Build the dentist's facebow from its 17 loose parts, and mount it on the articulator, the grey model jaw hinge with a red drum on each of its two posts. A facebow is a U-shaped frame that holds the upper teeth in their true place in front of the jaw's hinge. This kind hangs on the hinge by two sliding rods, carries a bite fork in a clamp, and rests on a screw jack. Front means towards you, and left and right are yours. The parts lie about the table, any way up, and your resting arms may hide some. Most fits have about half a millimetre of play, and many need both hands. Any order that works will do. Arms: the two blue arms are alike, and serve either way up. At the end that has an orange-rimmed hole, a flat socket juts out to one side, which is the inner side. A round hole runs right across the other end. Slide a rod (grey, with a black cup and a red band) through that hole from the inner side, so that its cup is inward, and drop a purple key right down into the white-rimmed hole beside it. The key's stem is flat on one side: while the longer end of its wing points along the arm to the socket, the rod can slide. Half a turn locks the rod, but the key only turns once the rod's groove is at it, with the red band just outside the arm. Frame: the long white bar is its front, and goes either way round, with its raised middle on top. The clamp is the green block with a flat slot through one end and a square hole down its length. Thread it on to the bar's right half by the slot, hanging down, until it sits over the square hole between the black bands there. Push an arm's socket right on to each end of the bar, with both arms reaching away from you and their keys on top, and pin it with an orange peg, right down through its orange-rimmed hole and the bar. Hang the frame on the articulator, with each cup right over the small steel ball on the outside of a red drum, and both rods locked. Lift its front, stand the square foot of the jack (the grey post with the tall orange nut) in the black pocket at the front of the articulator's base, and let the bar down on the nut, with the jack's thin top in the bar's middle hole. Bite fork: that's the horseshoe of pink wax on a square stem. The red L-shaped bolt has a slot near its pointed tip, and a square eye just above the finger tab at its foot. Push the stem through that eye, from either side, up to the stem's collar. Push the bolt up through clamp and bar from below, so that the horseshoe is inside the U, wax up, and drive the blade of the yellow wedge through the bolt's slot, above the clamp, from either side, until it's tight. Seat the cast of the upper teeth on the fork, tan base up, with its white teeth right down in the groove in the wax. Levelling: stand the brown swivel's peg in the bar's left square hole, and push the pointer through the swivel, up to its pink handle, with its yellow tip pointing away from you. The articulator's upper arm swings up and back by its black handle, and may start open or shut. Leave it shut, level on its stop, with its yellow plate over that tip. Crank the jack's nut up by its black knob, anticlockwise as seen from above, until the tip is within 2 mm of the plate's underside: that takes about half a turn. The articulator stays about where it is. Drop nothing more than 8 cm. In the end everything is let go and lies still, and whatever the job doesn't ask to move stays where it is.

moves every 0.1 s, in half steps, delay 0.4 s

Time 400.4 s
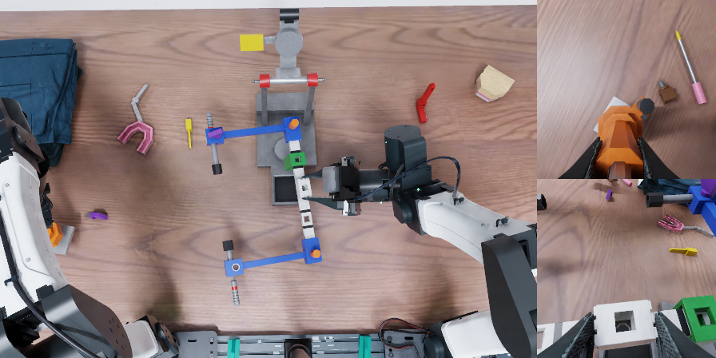C571 R517699312404526507499473596035 L401677295453588490470495595020

L582486539504576503490
L584488540502576502490
L584490540502578502490
L586492540504578503490
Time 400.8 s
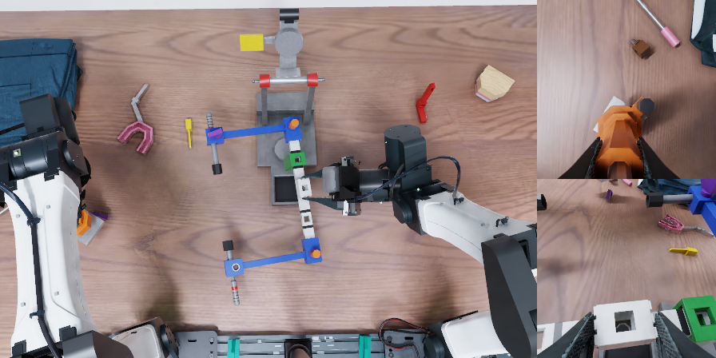C571 R517699312404526507499473596035 L415677301453588508507495600020

L587494538504578501490
L589496536504578501490
L589500536504578501490
L589504536504576503490
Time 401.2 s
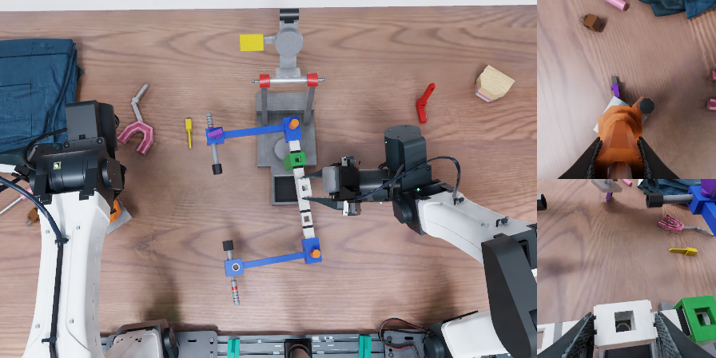C571 R517699312404526507499473596035 L427678307458587524542495590020

L578508530504566501490
L567510524504556501490
L544500514504540501490
L531488508506526499490
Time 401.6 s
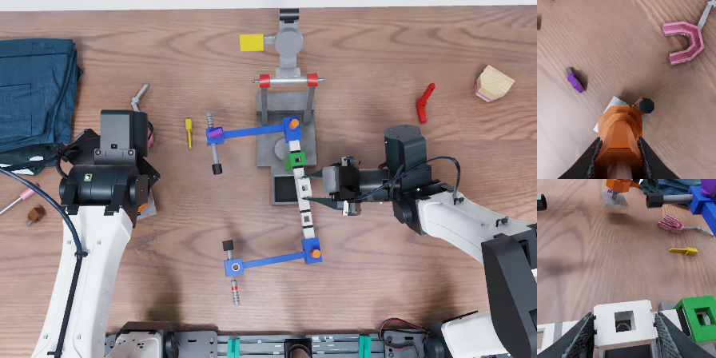C571 R517699312404526507499473596035 L440681313469587538572495569020

L511486506504512501490
L499490504504502501490
L499488504
L503488505
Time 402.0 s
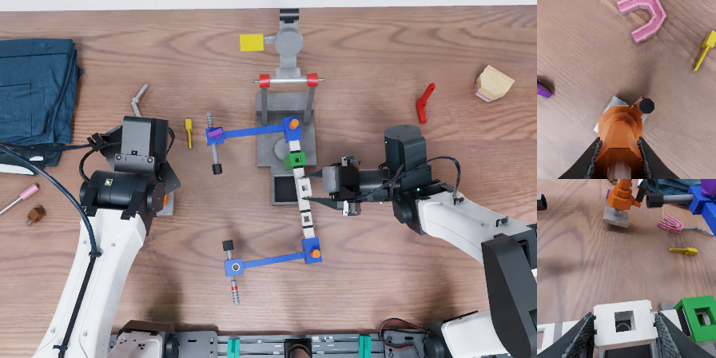C571 R517699312404526507499473596035 L446685314476588541584497555020

L505488505
L505488505
L505488505
L505488505
L505486505
L503488505
L501488504
L501488504
L501488504
L503488505
L503488505
L509496506508506501490
L515504507512510502490
L514510502510510502490
L509512497504508503490
L506506499502506502490
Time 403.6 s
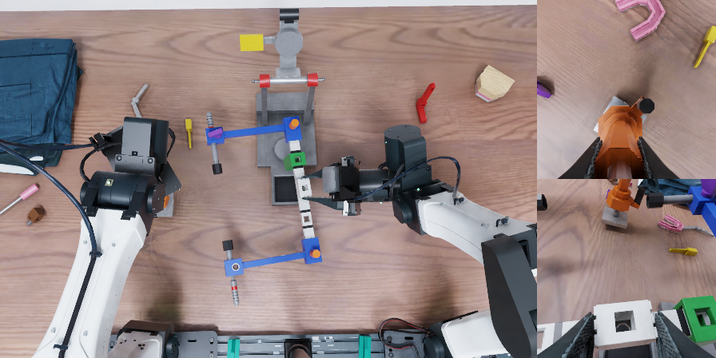C571 R517699312404526507499473596035 L446685315476588542584497554020

L506500501
L500504498500500500490
L493510495496496499490
L494508497
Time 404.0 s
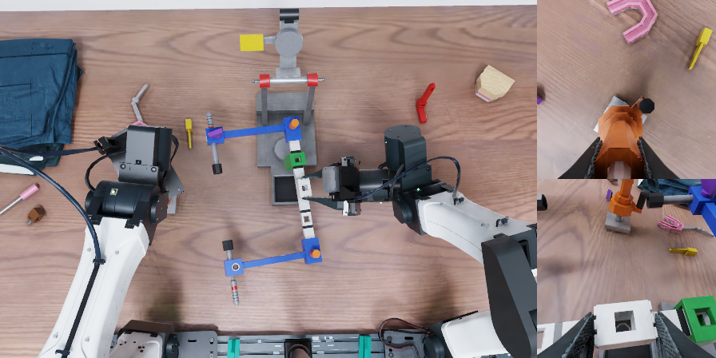C571 R517699312404526507499473596035 L447688315477586545585495552020

L496506497
L498506498
L498506498
L498506498
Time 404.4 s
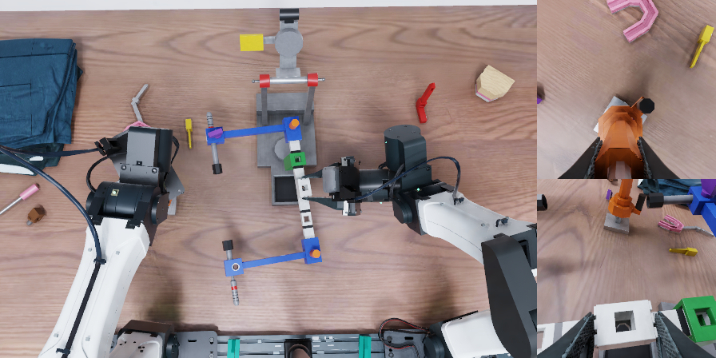C571 R517699312404526507499473596035 L447688315477586545585496552020

L498506498
L498506498
L498506498
L498506498
L498504498
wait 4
L500502500498500500516
L500502500498500500516
L500502500500500500511
hold
hold
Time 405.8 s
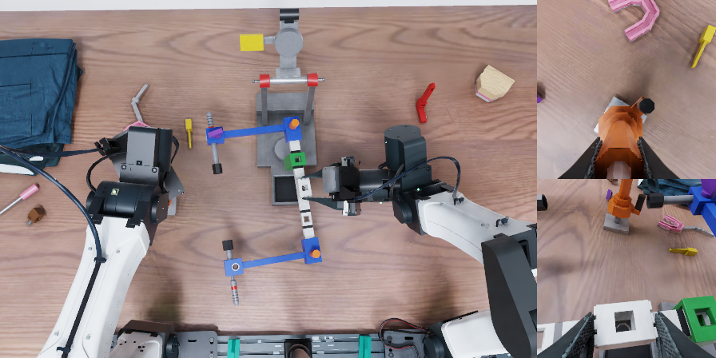C571 R517699312404526507499473596035 L447689315477587544585496552024

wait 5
L513462496506502499500
L526424492513504498500
L523412494507512497500
L521410506505520497500
L513434506488542500500
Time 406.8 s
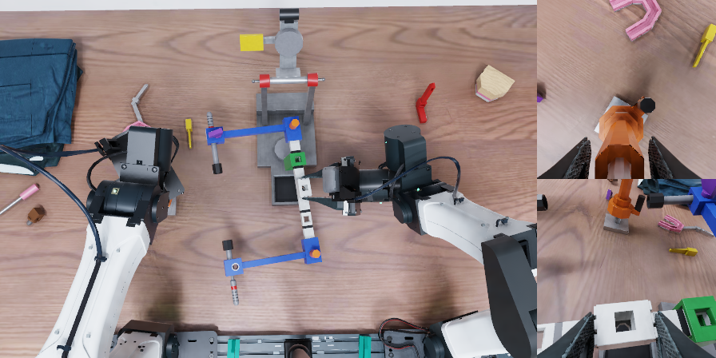C571 R517699312404526507499473596035 L447689314476587543585497553035

L511448508477562502500
L508458514474584499500
L510466514472598497500
L512472514479610492500
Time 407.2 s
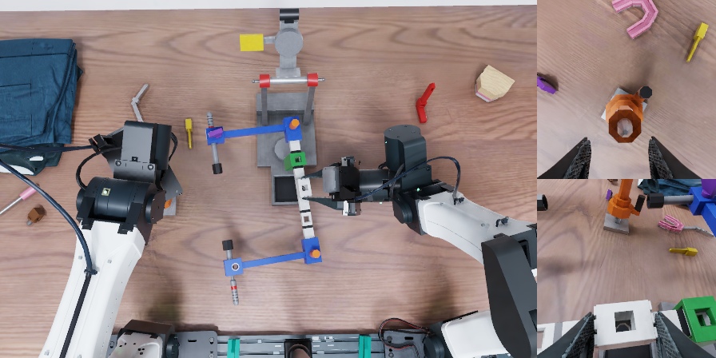C571 R517699312404526507499473596035 L448679311479589541588499548035

L515476517486616489500
L518480515495620485505
L519482518504622480505
L519486520516622477500
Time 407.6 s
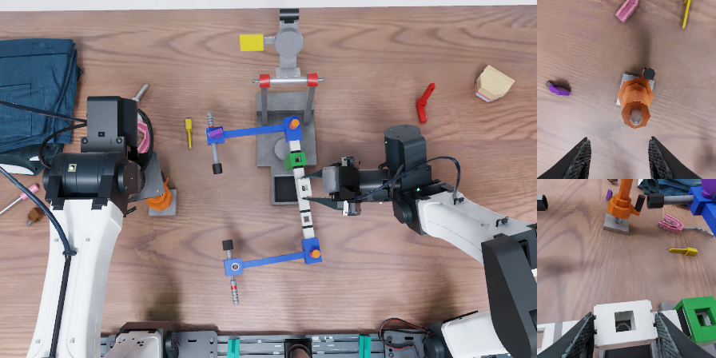C571 R517699312404526507499473596035 L445675310492595529599504515035

L518488522527620474500
L521500516535612474500
L524512514541602473500
L525516511539584476500
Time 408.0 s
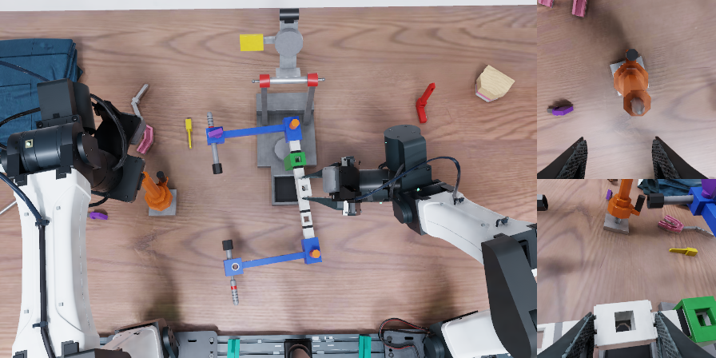C571 R517699312404526507499473596035 L443675310513597521593495465039

L525522511536568478500
L524510512529546483500
L523498510521530487500
L519494507512516490500
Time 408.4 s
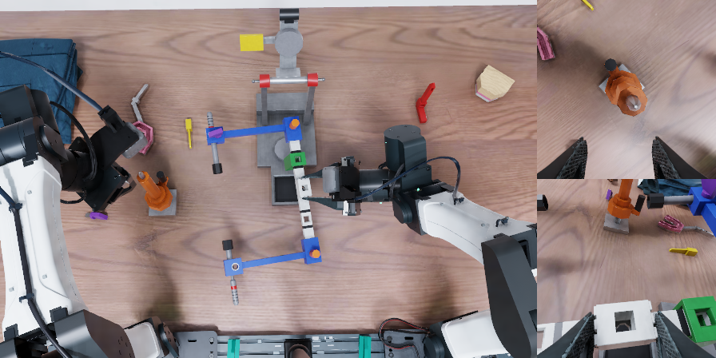C571 R517699312404526507499473596035 L442678309533592521568492427039

L514496502503508492500
L512498502503504492500
L511496504503504492500
L511496504503504492500
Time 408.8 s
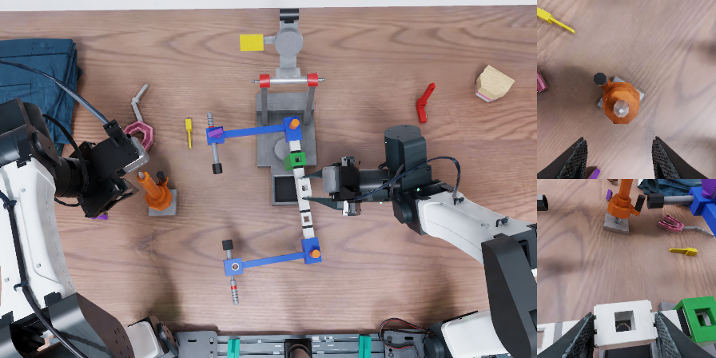C571 R517699312404526507499472596035 L442681309540589523555497416039

L511496504503504492500
L511496504503504492500
L511496504503504492500
L511496504503504492500
L511496504503504492500
L511496504503504492500
L509496504503504494500
L506498503
L504498503
hold
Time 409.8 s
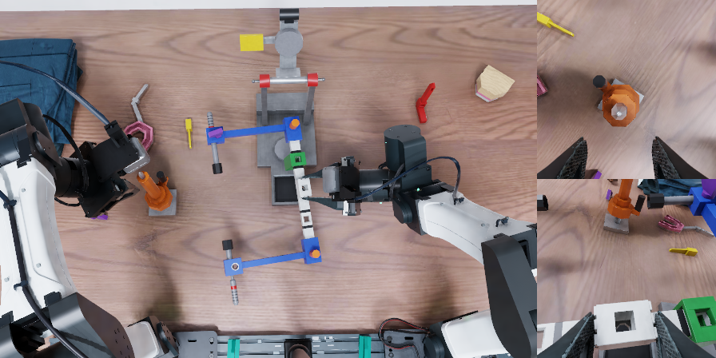C571 R517699312404526507499472596035 L443680310541588523554496416039

hold
L511510508502504500500
L522522514502506500500
L526532515
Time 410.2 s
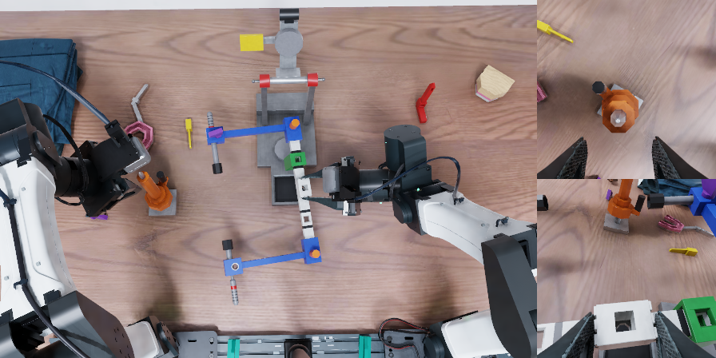C571 R517699312404526507499472596035 L444680310543587523553496415039

L528536513
L523530508
L519524506
L517518505
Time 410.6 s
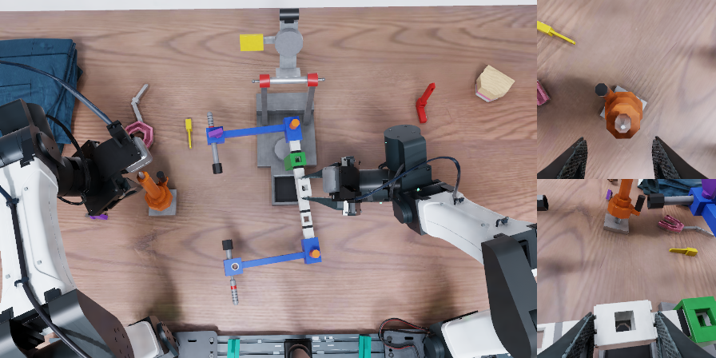C571 R517699312404526507499472596035 L445683311543587524551499414039

L515514505
L511512504
L510508502
L508506501
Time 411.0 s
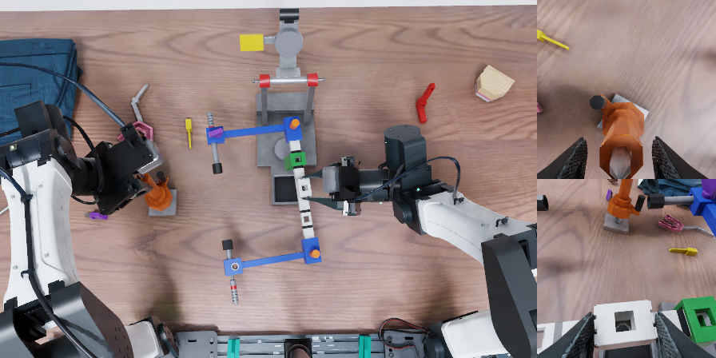C571 R517699312404526507499472596035 L447687313543587524551498414039

L508504501
L504504501
L498504498498496500500
L498502498
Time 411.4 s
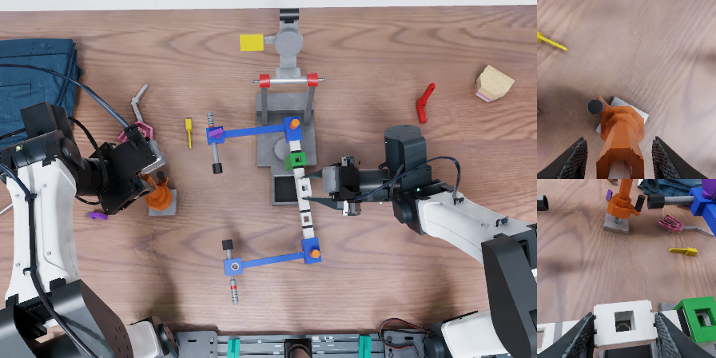C571 R517699312404526507499472596035 L448688313543587523551497414039

L498502498
hold
hold
hold
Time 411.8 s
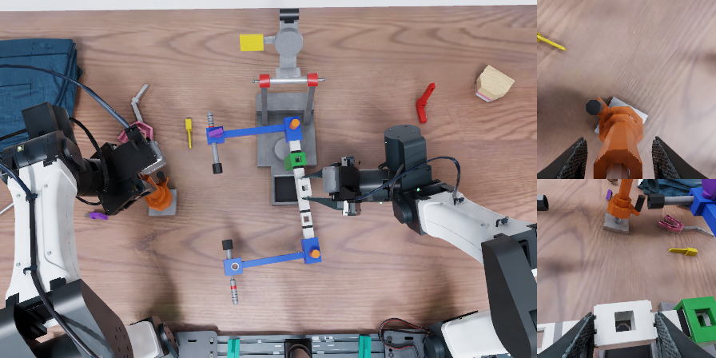C571 R517699312404526507499472596035 L448689312543587523551497414039

L498498500498498500491
L498498500500498500491
L498498502500498502482
L500498500500498502482
L498498500500498502484
L498498500500500502486
L496498499500500502491
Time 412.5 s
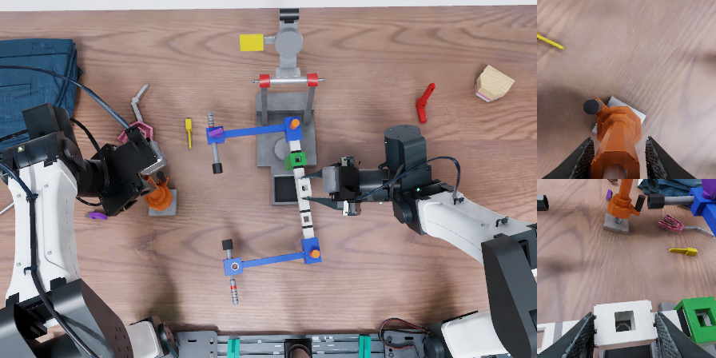C571 R517699312404526507499472596035 L448689312544587523552496415024

L496498501500500502491
L498498500500500502491
hold
hold
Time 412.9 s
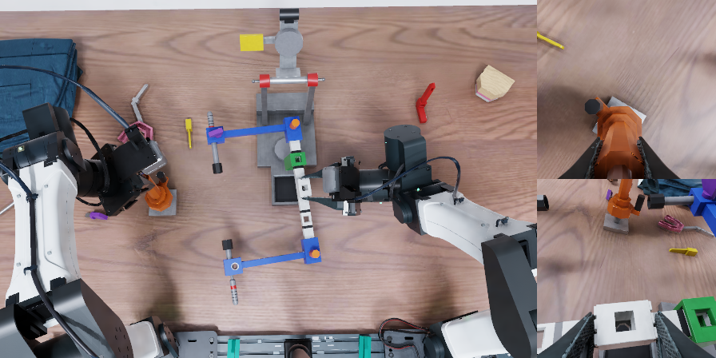C571 R517699312404526507499472596035 L448689312544587523552496415020

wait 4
L498498502
L496498501
L498498502
L498498502
L498498502
L498498502
R531484508500508498490 L495458507508500503490
R562468515502516498490 L492418513515500507490
R591456525506522499490 L511402518515500505490
R608452532512526502490 L533402522518500503490
R610460530512526502490 L572418519514500499490
R611460528514526502490 L598430520513500496490
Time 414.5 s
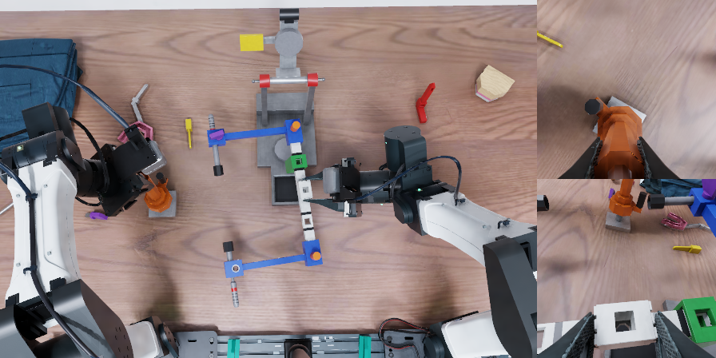C571 R520698311404528508501477597035 L448686311543588521552495415020

R611462528514526501490 L614454512507498493490
R616462535516526499490 L614470508503494492490
R616472535516524501490 L614486508497490493490
R616484535514524501490 L615502506491488492490
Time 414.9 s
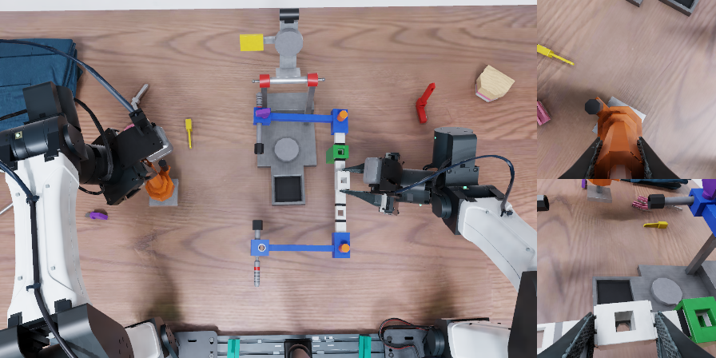C571 R538693313407528524518478596035 L456677314542588522550498413020

R629498539512530500490 L616494513497488493490
R650502549511538498490 L614484521501488492490
R641510550509538494490 L614490521499488494490
R626516543507536493490 L614496523499488494490
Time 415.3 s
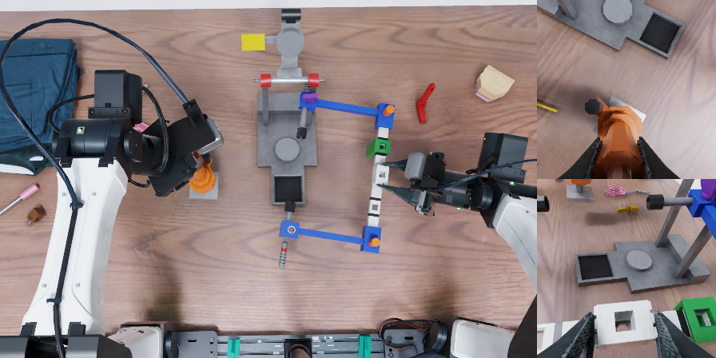C571 R552691314410527534529479593035 L476675316543587523548499412020

R594512533503528494490 L611498524501488494490
R566506526499520496490 L610500524501490494490
R551500523496516497490 L585518515499490496490
R545500522496514499490 L562534507496490499490
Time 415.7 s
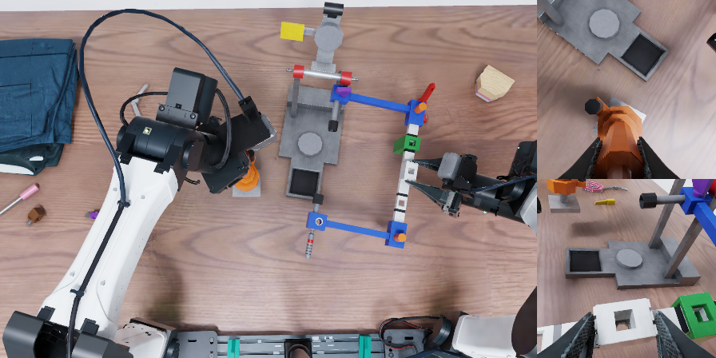C571 R567693318415524546540475588036 L496676318545587522548498412020

R545500522494514499490 L531522506498492500490
R545500522496514499490 L514514502498494500490
R539492523498514498490 L497506506500496502490
R535482522498512498490 L490504508
